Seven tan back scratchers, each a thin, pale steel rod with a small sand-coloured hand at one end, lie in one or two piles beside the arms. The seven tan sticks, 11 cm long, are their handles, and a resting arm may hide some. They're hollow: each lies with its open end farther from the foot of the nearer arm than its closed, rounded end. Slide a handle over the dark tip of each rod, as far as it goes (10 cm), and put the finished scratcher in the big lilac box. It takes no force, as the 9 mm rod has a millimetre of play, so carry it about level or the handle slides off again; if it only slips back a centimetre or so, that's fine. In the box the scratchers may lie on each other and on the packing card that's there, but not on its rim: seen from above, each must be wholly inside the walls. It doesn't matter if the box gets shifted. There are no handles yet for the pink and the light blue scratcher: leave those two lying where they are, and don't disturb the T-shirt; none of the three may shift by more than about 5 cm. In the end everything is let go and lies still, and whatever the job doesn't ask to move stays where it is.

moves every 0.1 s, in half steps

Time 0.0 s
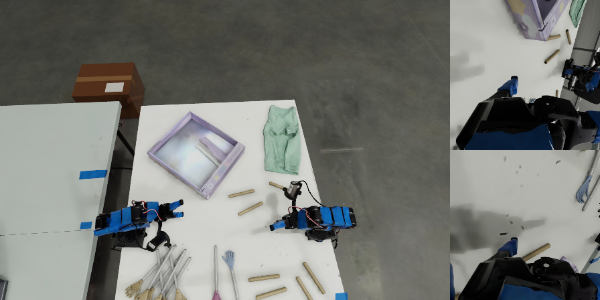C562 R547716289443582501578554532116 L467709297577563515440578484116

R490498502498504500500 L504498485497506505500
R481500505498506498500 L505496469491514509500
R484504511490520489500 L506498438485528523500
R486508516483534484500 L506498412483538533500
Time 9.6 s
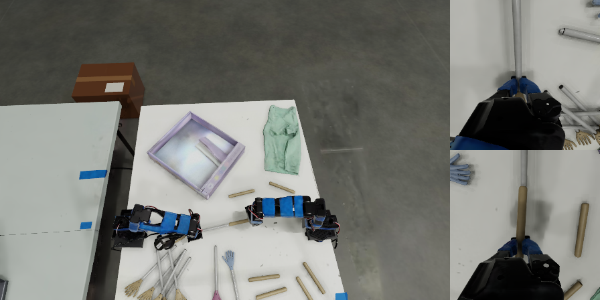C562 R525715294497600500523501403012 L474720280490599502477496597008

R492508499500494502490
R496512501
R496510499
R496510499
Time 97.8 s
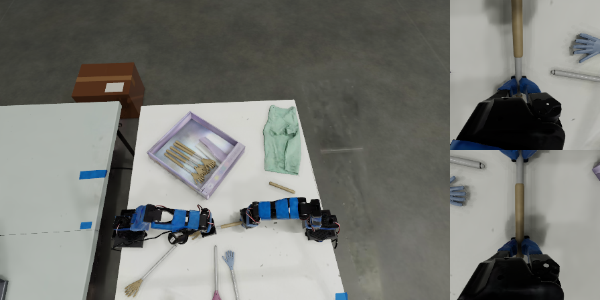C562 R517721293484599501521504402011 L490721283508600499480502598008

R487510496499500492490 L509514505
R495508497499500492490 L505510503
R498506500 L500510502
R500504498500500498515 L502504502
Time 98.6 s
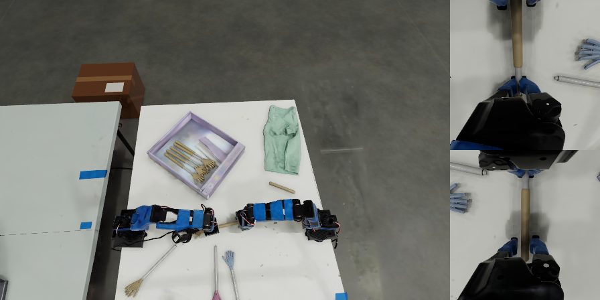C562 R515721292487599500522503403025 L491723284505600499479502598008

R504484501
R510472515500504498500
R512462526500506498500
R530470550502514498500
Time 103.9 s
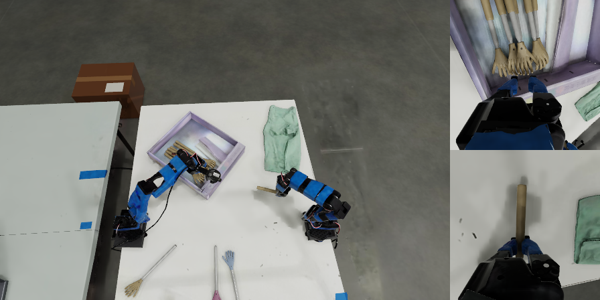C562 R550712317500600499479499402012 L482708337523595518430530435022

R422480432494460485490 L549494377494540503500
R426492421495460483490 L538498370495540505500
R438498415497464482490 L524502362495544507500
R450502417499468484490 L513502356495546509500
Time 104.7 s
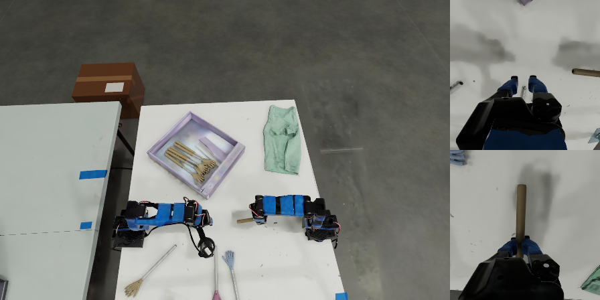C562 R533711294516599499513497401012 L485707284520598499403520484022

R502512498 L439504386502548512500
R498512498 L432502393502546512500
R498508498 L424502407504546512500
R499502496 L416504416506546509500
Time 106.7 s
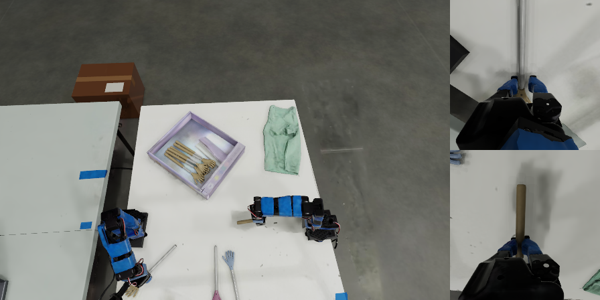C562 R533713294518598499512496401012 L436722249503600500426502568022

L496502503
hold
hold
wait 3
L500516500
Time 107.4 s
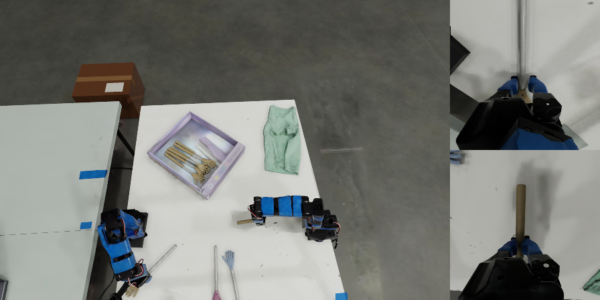C562 R533713294518598499512496401012 L436723248503600500427502568022

L498528502
L497524507
L499516504
L506508497
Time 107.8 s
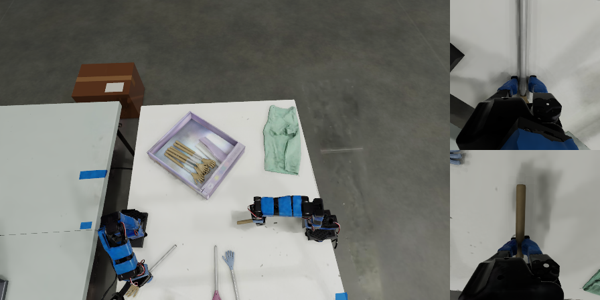C562 R533713294518598499512496401012 L436727249502600500427502568022

L509502494498496500500
L508500497500494500477
L506504501504496501477
L506502499502496502488
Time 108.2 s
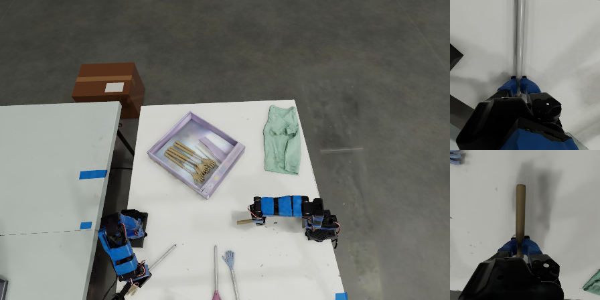C562 R533713294518598499512496401012 L436727249502600501427501568009

L506500499502496502492
L508490499500498500492
L509482494496500499492
L528470498496508499492
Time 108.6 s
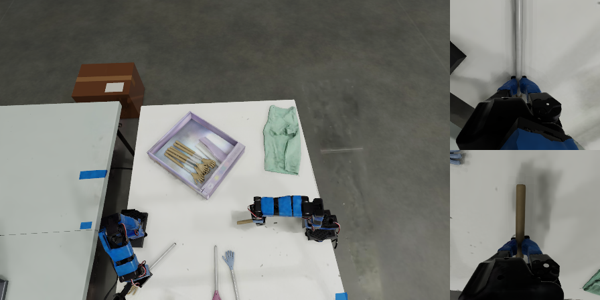C562 R533713294518598499512496401012 L437726249501600504428498569009

L547462503498514500492
L576468518500518502492
L596478531501528506492
L603484548501526508492
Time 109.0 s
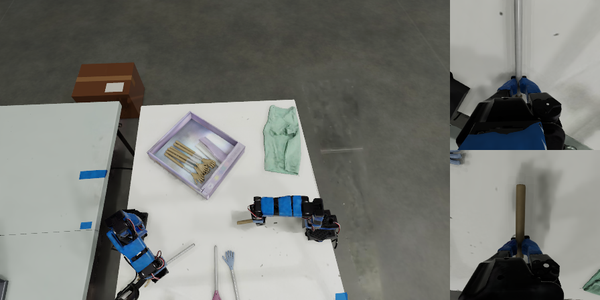C562 R533713294518598499512496401012 L452720254498600505445495583009

L599490559499528508492
L591492572495528507492
L584496584493526507492
L571496588493524507492
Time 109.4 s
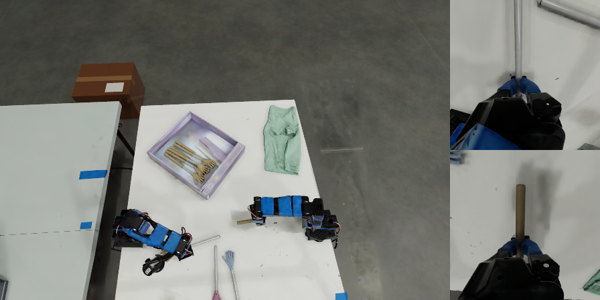C562 R533713294518598499512496401012 L469720269491600504469494595009

L556498586493522505492
L539496565494514503492
L525496545496506501492
L526488520496504488492
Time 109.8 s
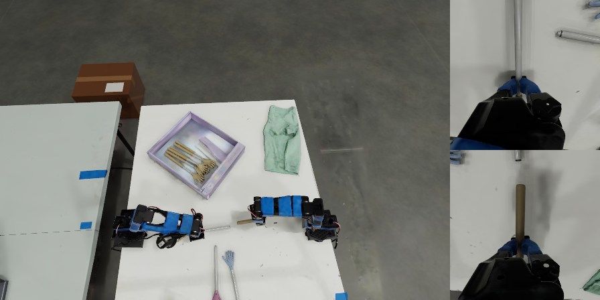C562 R533713294518598499512496401012 L475720280488599502481496598008

L530482507497500480492
L521484503497500484492
L512488502498498490492
L509492503499498492492
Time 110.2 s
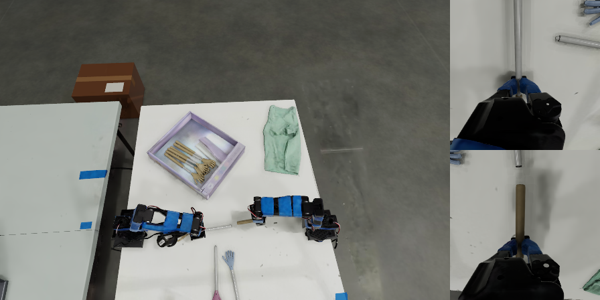C562 R533713294518598499512496401012 L477719281492600501481498598008

L509492505499498494492
L507492505
L505494503
L506494501
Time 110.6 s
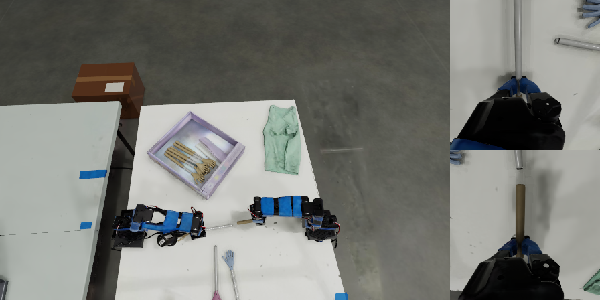C562 R533713294518598499512496401012 L478718281493600501480498598008

L504496501
hold
hold
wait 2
R496508501498496502490
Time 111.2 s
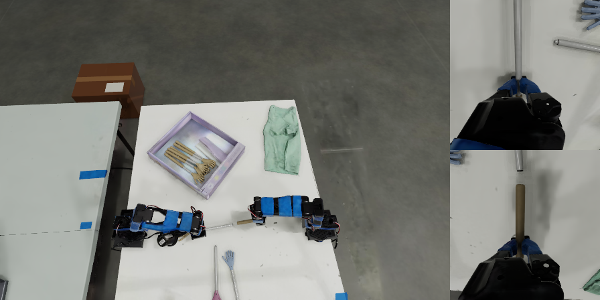C562 R532713294518598499512497401012 L478718281494600501480498598008

R490514502499492506490
R488516502499492508490
R492518501499492508490
R492512501499494508490
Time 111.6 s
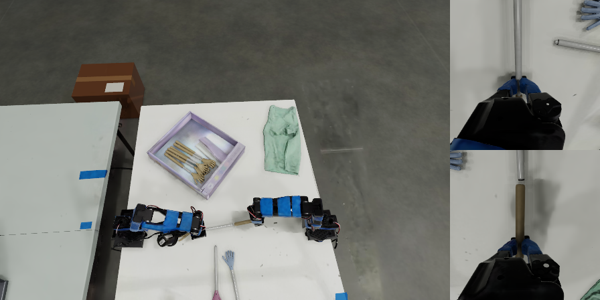C562 R530716294512599499517497402011 L478718281494600501480498598008

R490508502499496506490
R488506502499496508490
R488506502499494508490
R490508502501496504490
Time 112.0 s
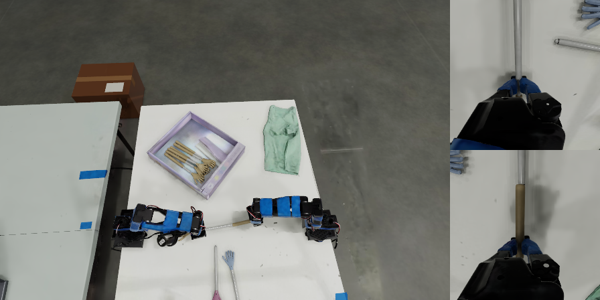C562 R528717294509600499520498402011 L478718281494600501480498598008

R492510499501496504490
R494510501
R494512501
R492504501501498504490
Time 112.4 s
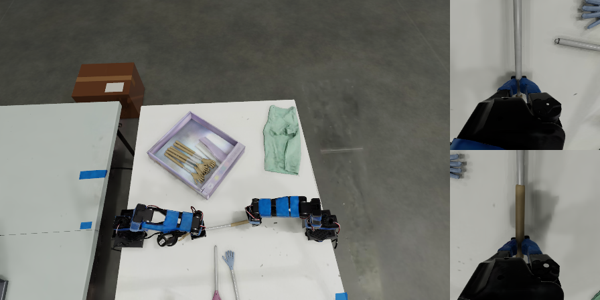C562 R527718294506600500521498402011 L478718281494600501480498598008

R492496501501496506490
R494498499500498512490
R496502499501502516490
R500506498501502518490
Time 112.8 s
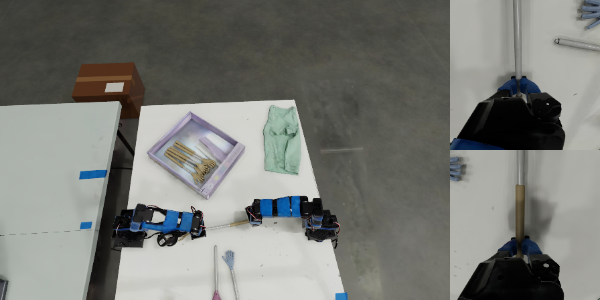C562 R526720295499600500521500402011 L478718281494600501481498598008

R500508498502500522490
R502502498502502522490 L500502502500500498492
R506496497501502520490 L502504502499500494492
R505492503501502518490 L505504503499500492492
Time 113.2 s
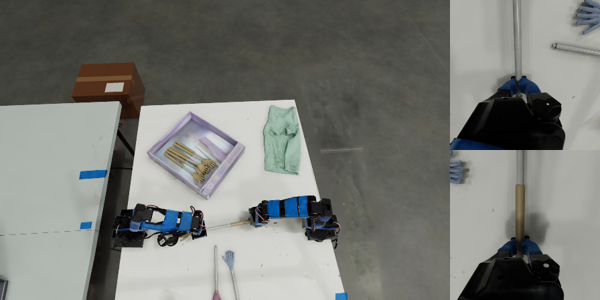C562 R527721294485599501520504402011 L480718281499600500480500598008

R505490507501504516490 L509502505498500490492
R498490502501502506490 L507502505499500492492
R493490495500498498490 L507502505499498492492
R493494495
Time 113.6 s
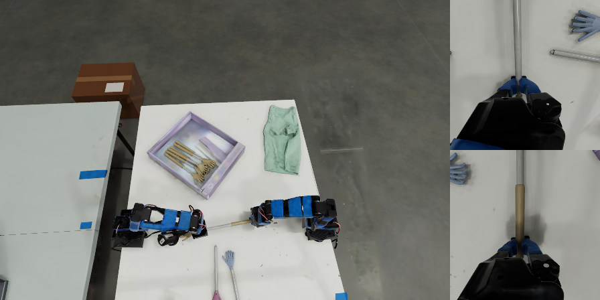C562 R527719294482598501520505402011 L482717281506600499480502598008

R492494499
R494494499
R494496499
R494494499
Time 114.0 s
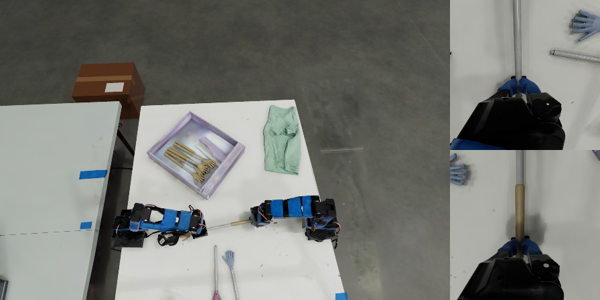C562 R527719294482598501519505402011 L482718281506600499480502598008

R494494499
R494496499
R496496499
hold
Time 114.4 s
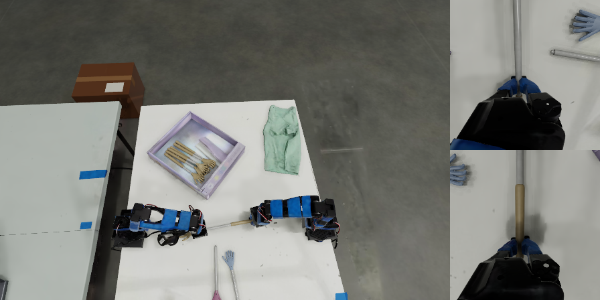C562 R526719294482598501519505402011 L482718281506600499480502598008

hold
R489504498 L506506501500500502492
R481508495 L511512504
R475508494499498496490 L515518506
R472512492499498492490 L521518505
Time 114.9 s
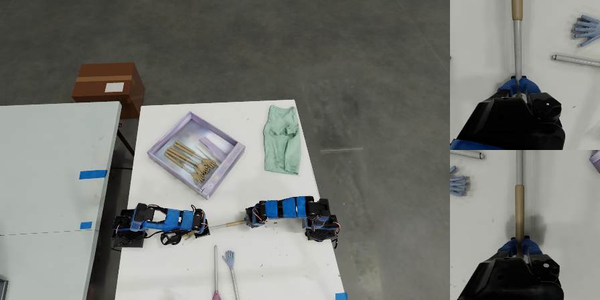C562 R521719294481598501519505402012 L484719282506600499480502598008

R472512492499498492490 L523518504501500506492
R474514492498500490490 L519518505501500506492
R481512493498500490490 L515516504
R487512496499500492490 L509514503
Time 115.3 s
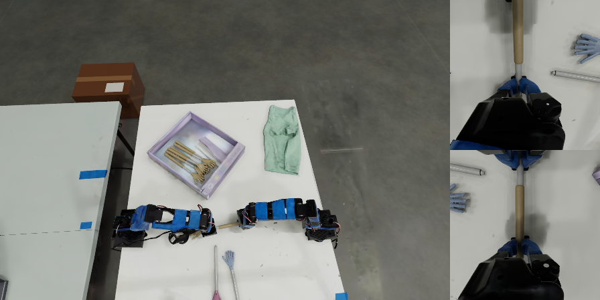C562 R515721292485599501520504402011 L490722283508600499480502598008

R493510497499500494490 L504510499
R500506498499500494490 L500510500
R500502498499498496515 L502506500
R499502496500498498515
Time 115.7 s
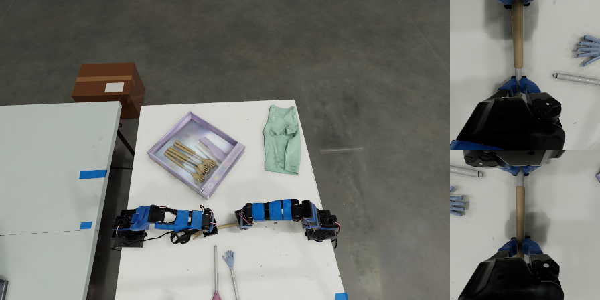C562 R514721292487599500520503402018 L490723284506600499479502598008

R499498496500498502512
R504500499500500500500 L497502492
R504492499 L499500492
R508488501 L497502494
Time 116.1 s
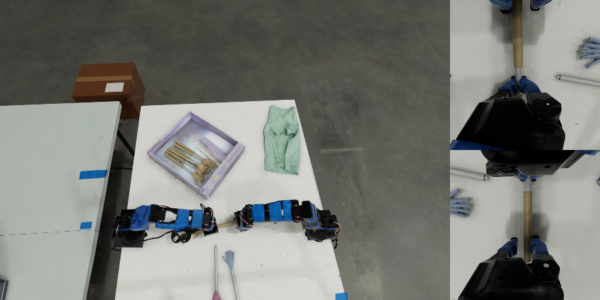C562 R514721291487599500522503402025 L490724284505600500478502598008

R513474494500498498500 L503486506500492498492
R516456485500494502500 L505472515499480496492
R523444466499484506500 L508450539499460494492
R531440452500478510500 L508436560497444492492
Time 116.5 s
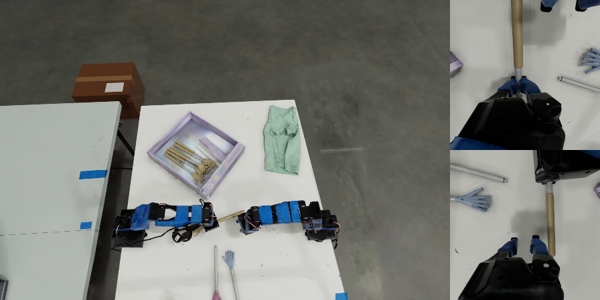C562 R516711285481598499529505405025 L490717289505600500460502592008

R539446439497470521505 L508444574498434490492
R545458430496466525505 L503456581496428490492
R550476431494464525510 L496470586496424490492
R553492437494464523508 L488480587496424490492
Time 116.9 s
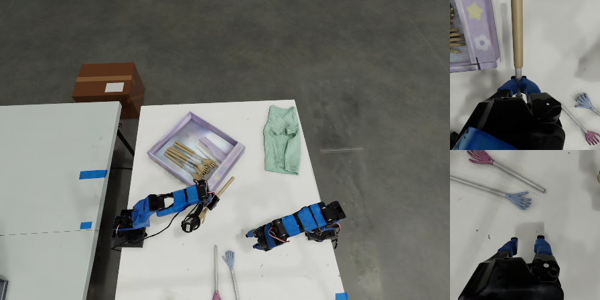C562 R525703271466593489551508414033 L490709306512599502419508559008

R542502459494474515508 L477496585495424497492
R528502475495482509505 L473504583494422499492
R517504491499492504500 L469502582495422497492
R508506501 L469496582496424490492
